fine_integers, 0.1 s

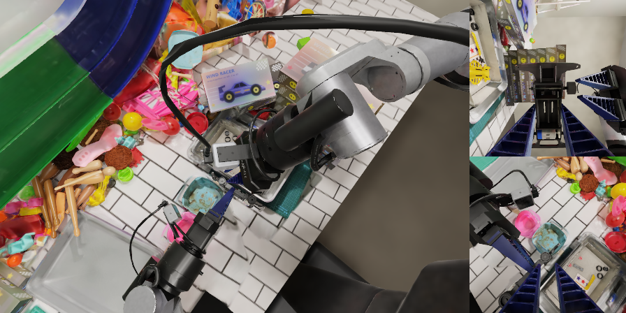R 409 -59 264, 36 47 -81, 80 -60 0, 23. L 387 -42 212, 17 -99 0, 0 0 100, 36. Camera 310 38 771, 22 -26 -94, -76 -66 1
40948,-5944,26407,-24547,-12338,-8094,2252,38714,-4209,21201,15702,1333,1346,3577

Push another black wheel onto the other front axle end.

40766,-9091,26816,-25540,-10866,-8544,2830,38692,-4222,21230,15713,1332,1349,0
